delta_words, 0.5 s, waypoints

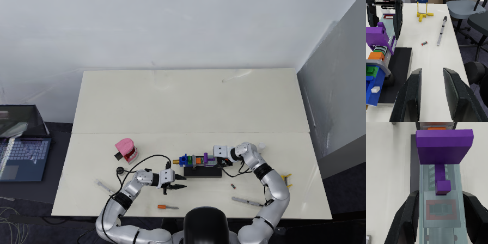R 126 1035 340, -64 77 0, 1 1 100, 40. L -10 989 236, 93 38 -1, 0 -3 -100, 23. Camera 1138, -1 89 45, 100 1 0

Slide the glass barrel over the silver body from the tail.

R left 14 down 2 tipaway 1 tipleft 1 close 40 L right 0 tipaway 0 close 1
